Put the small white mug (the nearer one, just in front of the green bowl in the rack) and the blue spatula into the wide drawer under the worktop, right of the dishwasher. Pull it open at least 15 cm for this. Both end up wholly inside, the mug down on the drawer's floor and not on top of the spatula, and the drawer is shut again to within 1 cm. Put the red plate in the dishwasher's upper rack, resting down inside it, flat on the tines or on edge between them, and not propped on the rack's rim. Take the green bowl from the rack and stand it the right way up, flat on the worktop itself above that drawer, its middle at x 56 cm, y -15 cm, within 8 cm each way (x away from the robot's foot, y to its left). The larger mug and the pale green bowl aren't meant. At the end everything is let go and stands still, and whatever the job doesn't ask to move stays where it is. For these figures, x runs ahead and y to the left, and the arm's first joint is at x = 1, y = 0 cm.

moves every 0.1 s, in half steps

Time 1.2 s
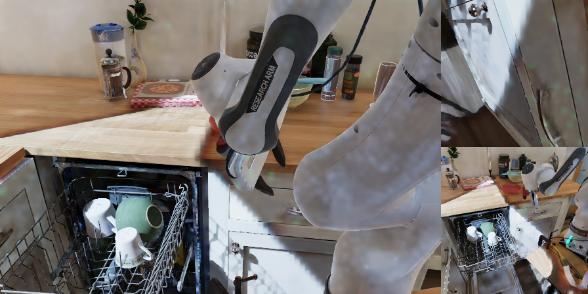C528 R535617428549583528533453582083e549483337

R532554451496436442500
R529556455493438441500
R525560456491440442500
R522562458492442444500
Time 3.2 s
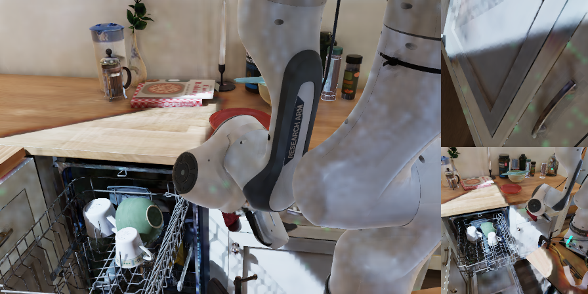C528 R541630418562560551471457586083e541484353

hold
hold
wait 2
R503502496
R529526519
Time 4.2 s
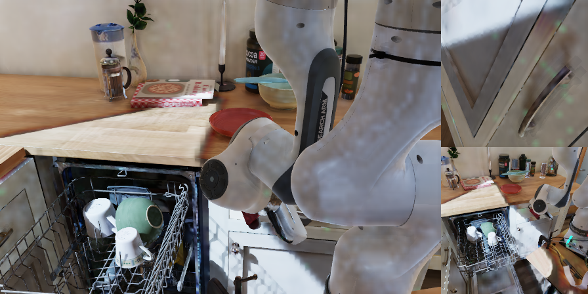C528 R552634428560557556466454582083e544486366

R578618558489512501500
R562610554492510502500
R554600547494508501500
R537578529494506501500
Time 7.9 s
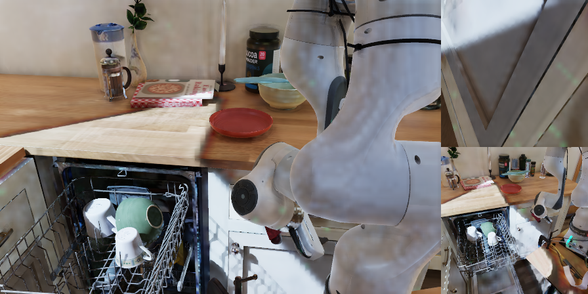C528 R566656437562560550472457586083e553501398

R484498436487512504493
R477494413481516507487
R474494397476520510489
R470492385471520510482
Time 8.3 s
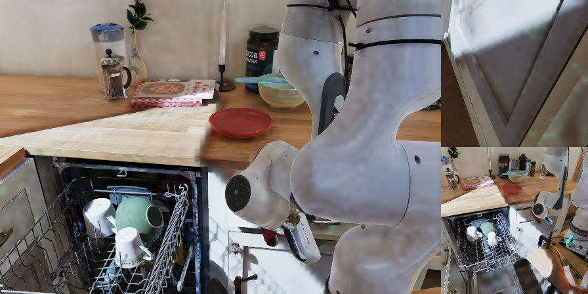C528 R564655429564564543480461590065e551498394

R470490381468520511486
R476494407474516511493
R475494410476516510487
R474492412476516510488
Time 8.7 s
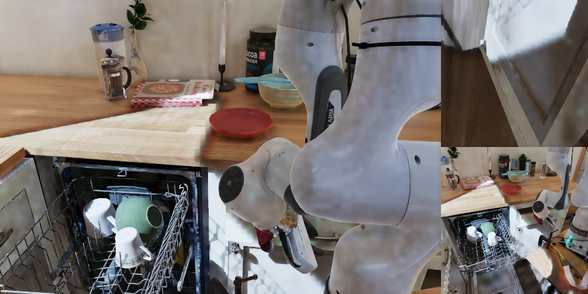C528 R561653415564571530489470595046e550494388

R479494430479514508494
R479494430479512508488
R478492437482512509488
R478494437481512507494
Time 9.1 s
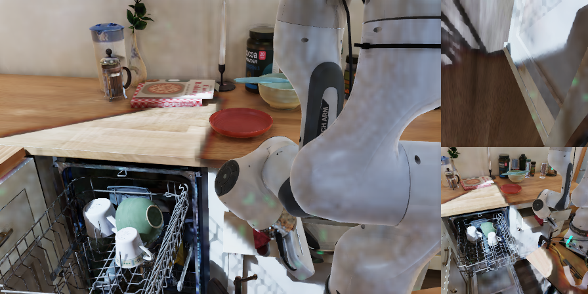C528 R559653406564574521495477597033e549492383

R481494449486510507500
R481496458489506505500
R483496466491504504500
R482496469493504504500
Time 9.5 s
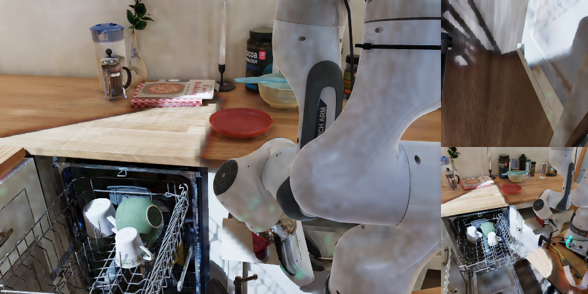C528 R558653400564575517498480598033e548491381

R484496477493504504500
R484496477494504505500
R484496477494504505500
R482496473494504505500
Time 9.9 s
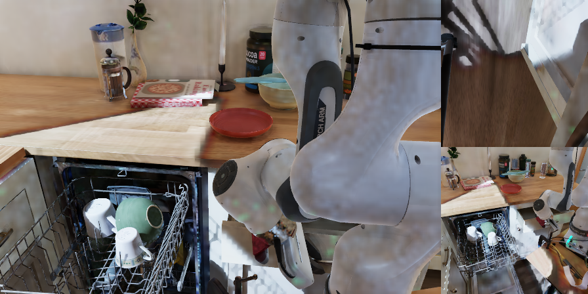C528 R558653398563576515499481598033e547490380

R481496471493502504500
R483496475493502504500
R484496481495502503500
R485496487496502504500
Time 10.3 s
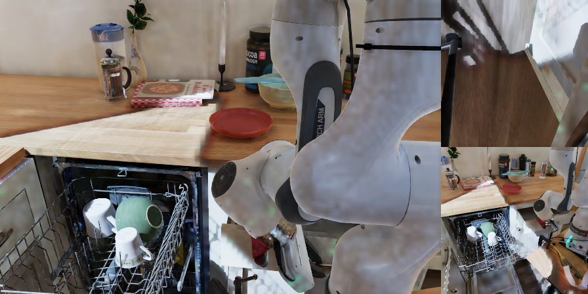C528 R558653395564576514499483598033e547490380

R485496492
R485496492
R486496494
R487496495
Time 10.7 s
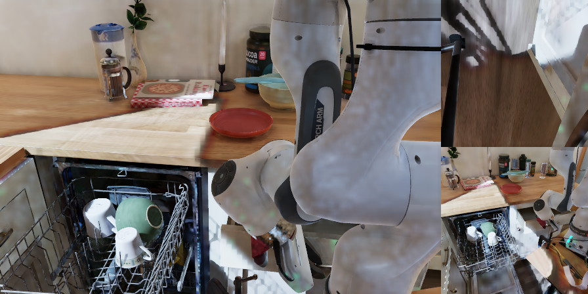C528 R557652394563577512500484599032e547490379

R487496497
R491498500
R495500503
hold
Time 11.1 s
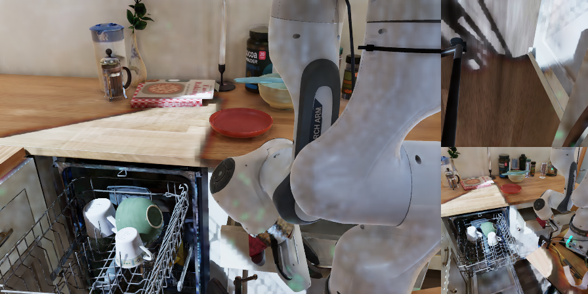C528 R556652394562577513500484599032e546489376

hold
hold
R501498506
R502492508
R498482510498500496500
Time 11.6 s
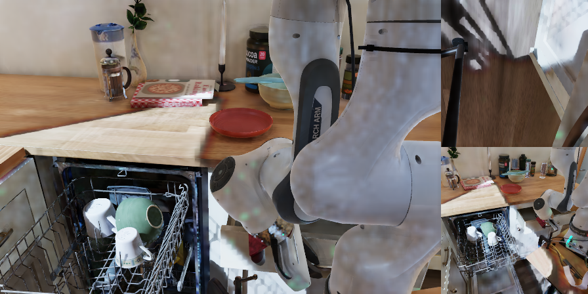C528 R556651394562578511501485599032e546488375

R495474512
R488468512502498490500
R483462515505498487500
R481458516505496484500
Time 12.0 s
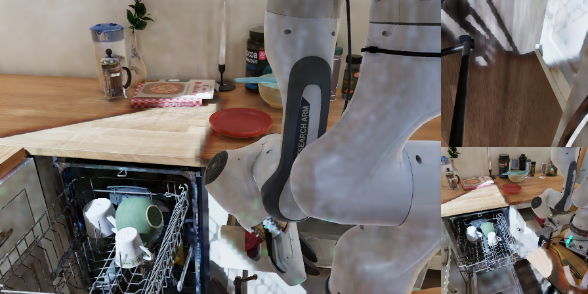C528 R554648393564576508502487599032e544487371

R480454519505496482500
R472436520498500483500
R467418519494504483500
R467392528489510487500
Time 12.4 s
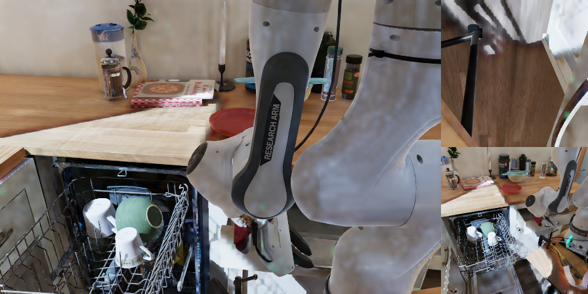C528 R549641392569573502505493600032e542485361

R470370535488512493500
R498358559490510507500
R527354578495508521500
R556356591497508530500
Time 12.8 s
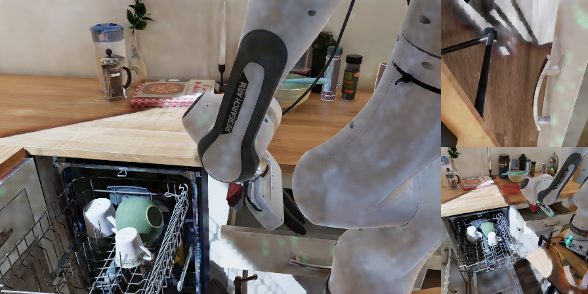C528 R546623400563577492511501599032e545484338

R575358592498508537500
R574372591498508537500
R569382591497508535500
R560396602496510529500
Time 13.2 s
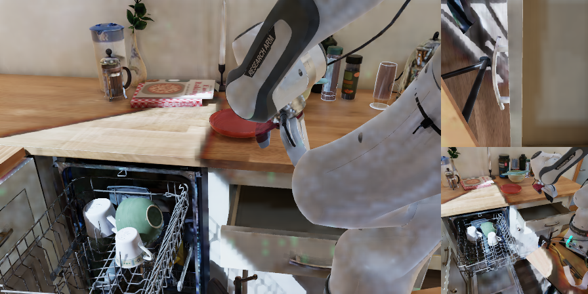C528 R554607413546588493512502599032e552487320

R551406613496510524500
R540418630496510520500
R533430642495510516500
R522448657493508512505
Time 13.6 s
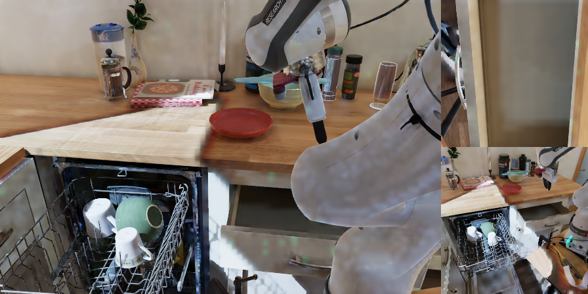C528 R558590434531595499512497599033e554486324

R516462668494508510505
R514474676493508508505
R512480682495508509500
R514482683495508509500
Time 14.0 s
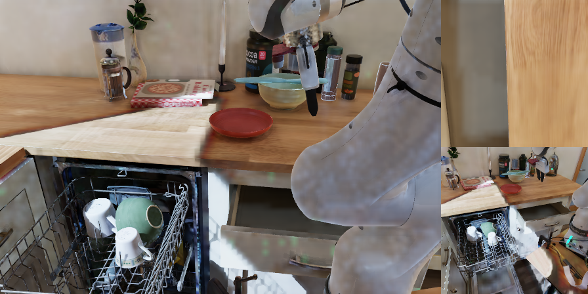C528 R557582458525597502513494599039e554483342

R517482683497508508500
R517482683497508508506
R518482681497508508506
R518484681497506508506
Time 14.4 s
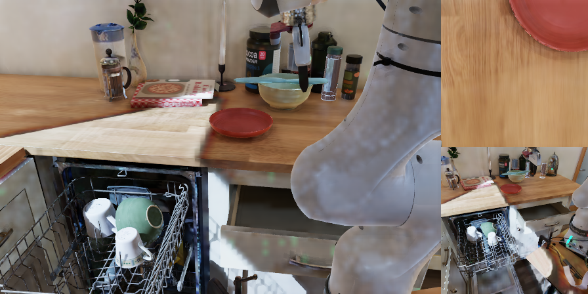C528 R555575483518598508513489599045e554484361

R519486678497506508500
R521488677495508509500
R521492677495508509500
R522494679495508509506
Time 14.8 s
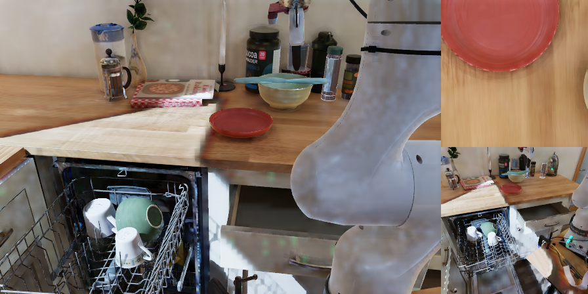C528 R554567508513598514514484598049e554490379

R523498681496506511506
R523500683496506511505
R524504675496506511500
R529518635495508507500
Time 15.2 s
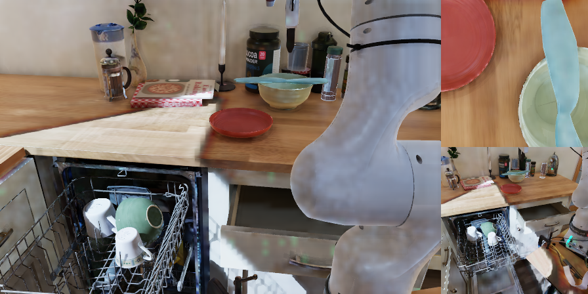C528 R553559531507598519514480597055e555501398

R530536588491508504500
R532546547489508501500
R529548519489508501500
R529544504488508499500
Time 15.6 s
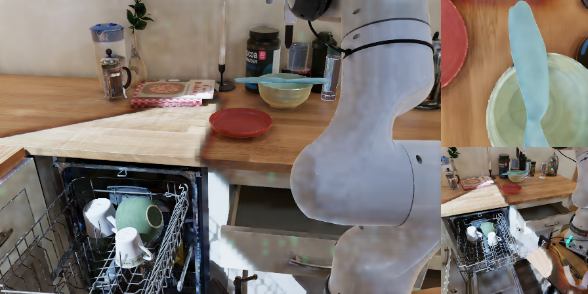C528 R553559540506598520515479597055e555511408

R530542497487508500500
R529544495487508500500
R528542502489508501500
R523536506494506501500
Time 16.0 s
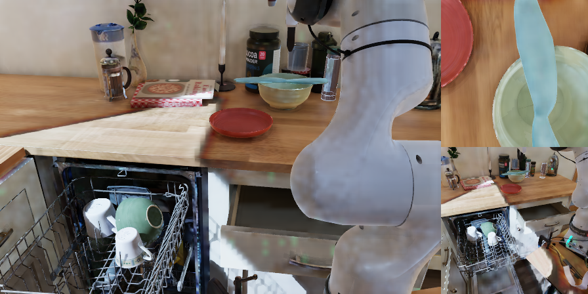C528 R555562539506599516516484597055e555513410

R514524506
R505508502
R498496496
R496490496
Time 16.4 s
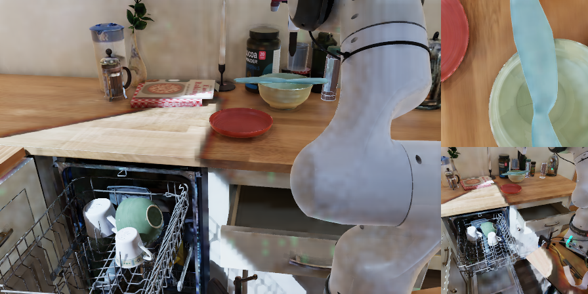C528 R557565541505599515518485597055e556515412

R497490495
R501494493
R504498494
R504500494
R504500494
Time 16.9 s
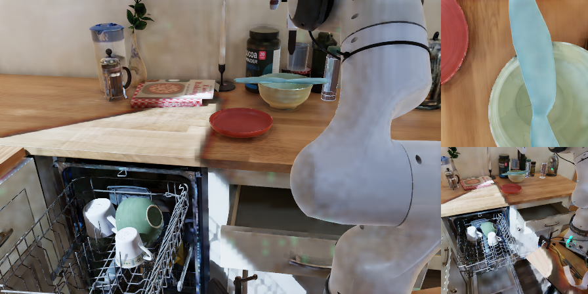C528 R556564541505599515518484597055e556515412

R504500494
R501500493
R499502494
R500502496
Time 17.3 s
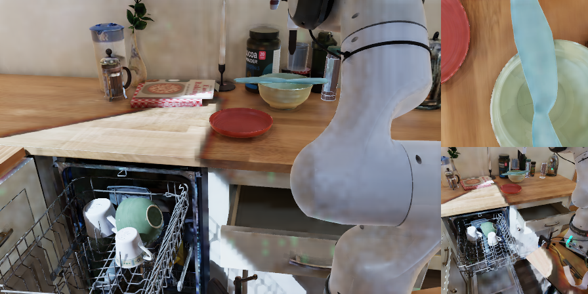C528 R556564540506599514518485597055e556515411

hold
hold
hold
R502500504
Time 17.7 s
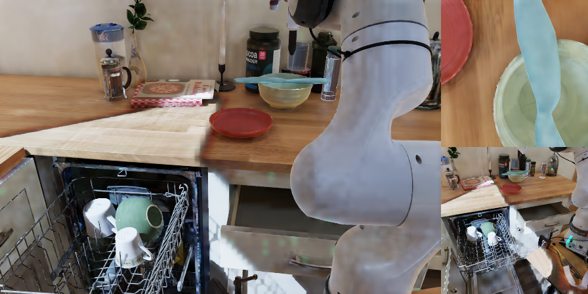C528 R556564539506599514518485597055e556514411

R501500506
R497538517500502487500
R494578528497506475500
R486610538495508467500
R479630548494508465500
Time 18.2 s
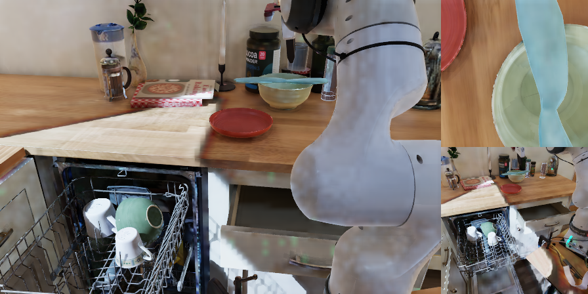C528 R556573540518598511519485597055e553518413

R485620552497506470496
R495600549498504479500
R509574540501502488500
R519554529
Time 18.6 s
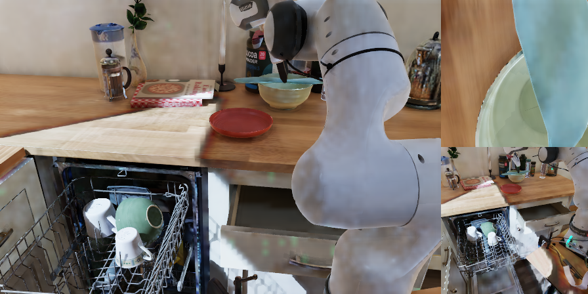C528 R554589545530595509519485597052e548529419

R517528521
R512512514
R505504511
R503504510
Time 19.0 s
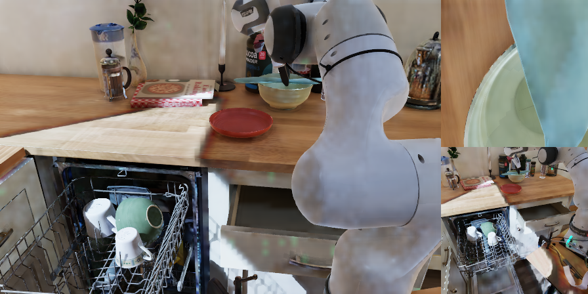C528 R556591546531595509519484597052e548530420

R503504510
R503504510
R503504510501500502460
R500506509499500503460
R499506507499500503465
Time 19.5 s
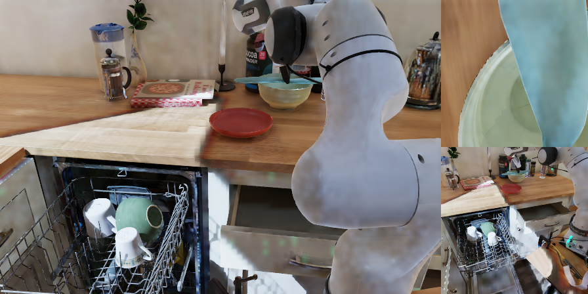C528 R557591547531595510520484597028e548531421

R497506504499498503474
R496506502498498501474
R496506497498498501474
R496506497
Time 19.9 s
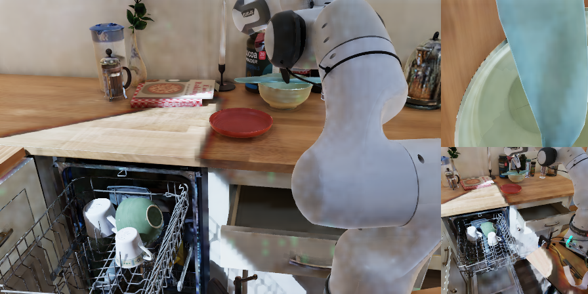C528 R557591547531595510520483597027e548533421

R496506497
R496506497
R496506497
R496506497
R496506497
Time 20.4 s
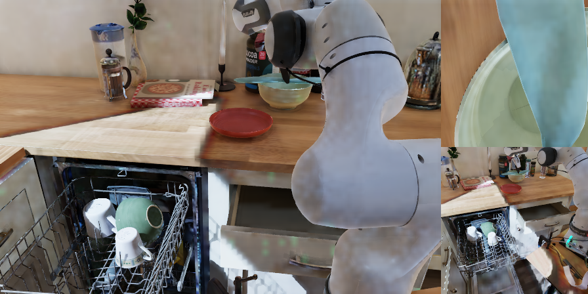C528 R557591547530595510520484597027e549533421

R496506497
R496506497
R496468487
R496430478
R501422444497500499490
R506426444
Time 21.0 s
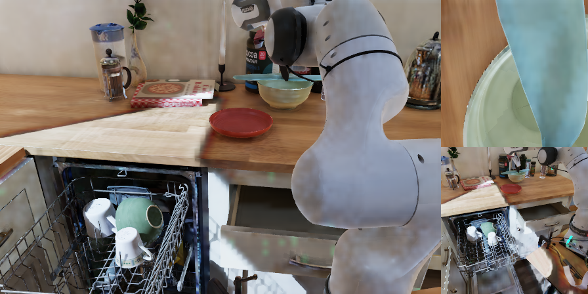C528 R556588546530595509519484597027e548530420

R516432410496502497490
R524452368494502496490
R533470332493504495490
R538482302493506495490
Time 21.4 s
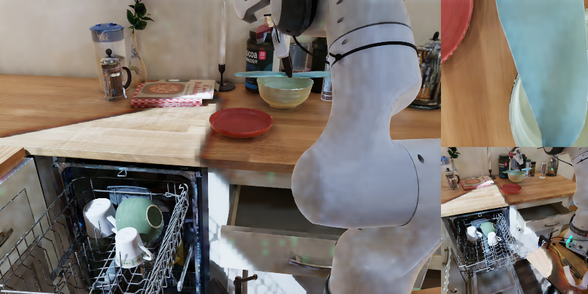C528 R556583536530595507517487598027e549517412

R542490283495508494490
R543492276497510495490
R545494275497510495490
R547496278497510495490
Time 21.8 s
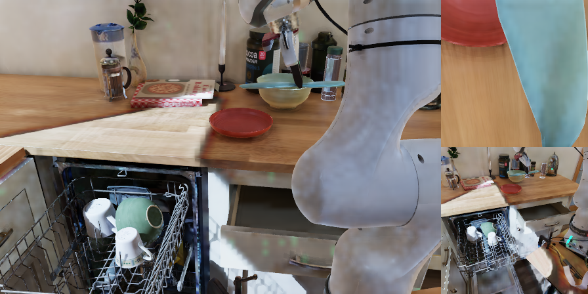C528 R560584507533594500518493598027e551496390

R547496285500508496490
R548496291502508495490
R547496294503510496490
R546496294503510496490
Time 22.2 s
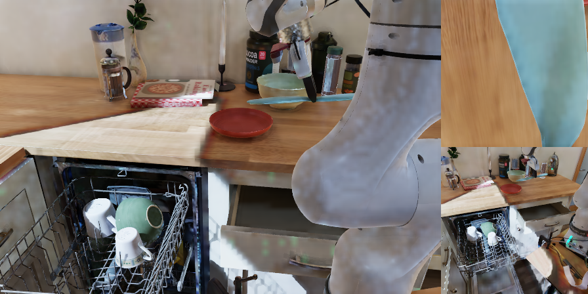C528 R565585480536593495519498598027e554486370

R545498297503510496490
R544498300504508498490
R545500302504508498490
R544506304505510497490
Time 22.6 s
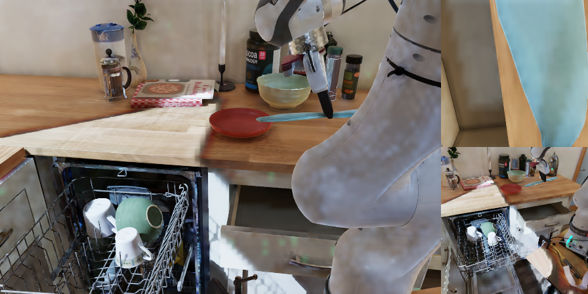C528 R569586454538592491520501598027e556483348

R542512305506510495490
R537532321508510494490
R534550338510508493490
R527578370513508489490
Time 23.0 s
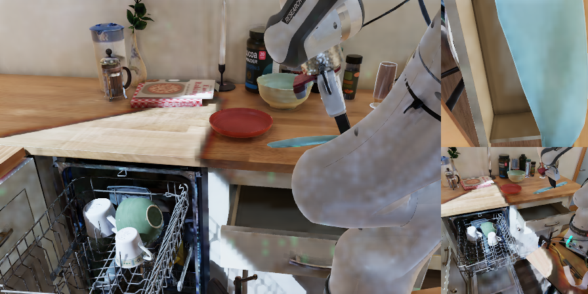C528 R573590433541590489522502598027e557484330

R521598398516508488490
R516626428520508486490
R512644447521506483490
R511650463519506488490
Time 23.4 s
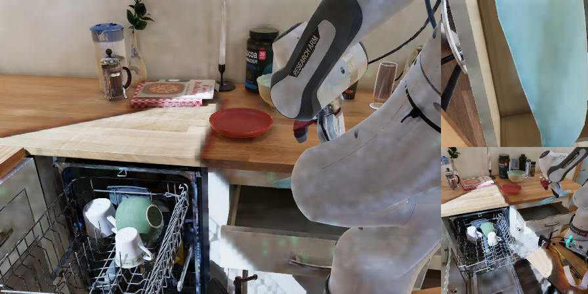C528 R576609421551586496521492597027e556485328

R508656471514506493490
R509650482511506504490
R508644489507506510490
R506632495504504518490
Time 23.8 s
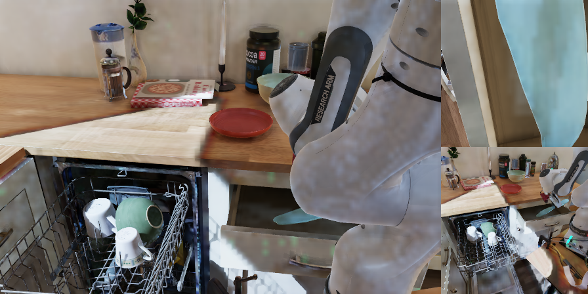C528 R577630418553585502518486597027e553483347

R504620500504504522490
R503604505504504527490
R504592507505504529490
R505574506505504529490
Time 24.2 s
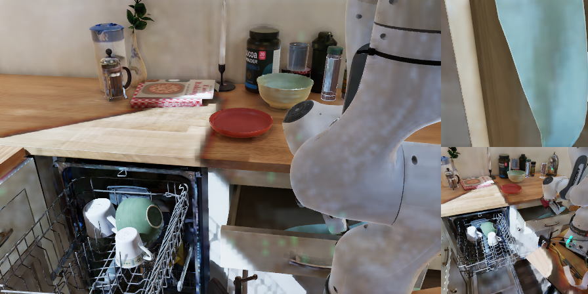C528 R577646419542590505515487598027e559486369

R505562502504504527490
R504548500504504527490
R503540496503504525490
R504532494501504524490
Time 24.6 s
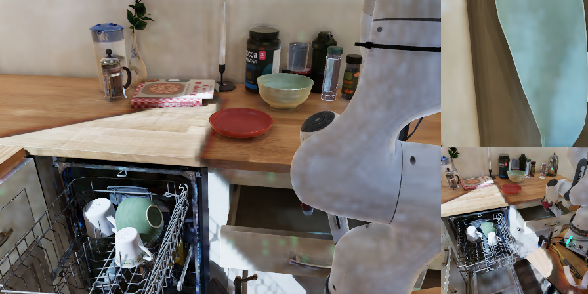C528 R577655420531595507513489599027e566490380

R503526492500504522490
R505514491502506517490
R505506491503508510490
R505498491504510507490
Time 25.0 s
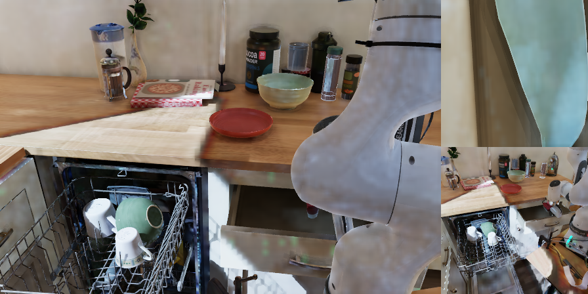C528 R577658421524597506511491599027e569493385

R502492490503510505490
R500500500500500500490
R500500500
hold
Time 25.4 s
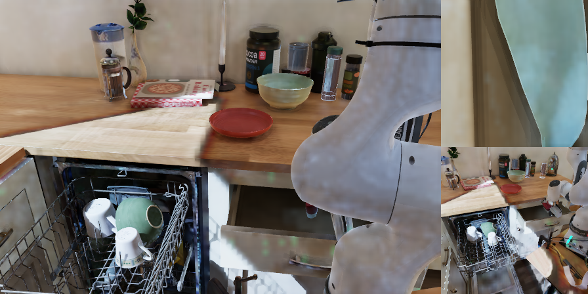C528 R576658422524597507508491599027e569493385

hold
R504500496
R504500496
R506500495
R506500495500506500514
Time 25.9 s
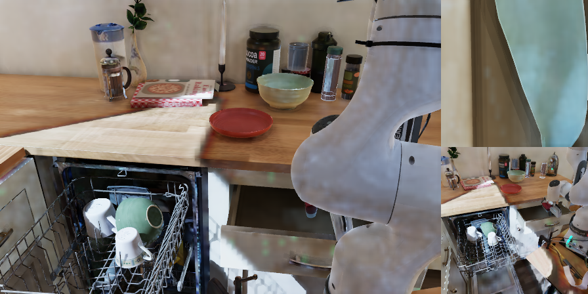C528 R576658422524597507508491599028e569493385

R506500495500506500512
R506500495500506500509
R506500495
R506500495
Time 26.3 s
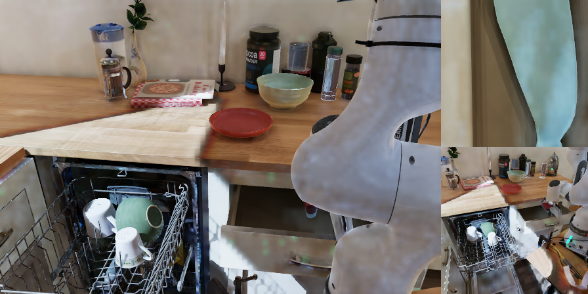C528 R576658422524597507507491599038e569493385

R506500495
R506500495
R506500495
R506500495
R506500495
R506500495
R506500495
R506500495
R506500495
R505494487500506500500
R503488479502506499500
R505478478504512494500
R504468476507518488500
R505452473510524479500
R504436471512528474500
R497412468514524469500
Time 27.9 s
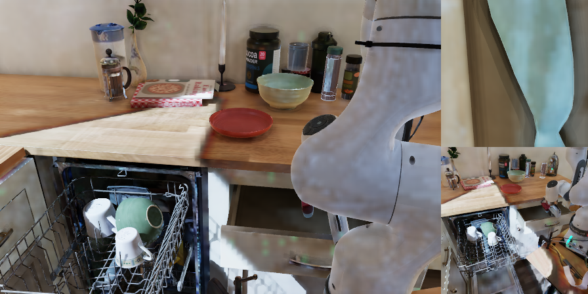C528 R577656422532594507512489599038e566491381

R498392465512520465500
R495364462510512466500
R492344462506506468500
R483332466503496479500
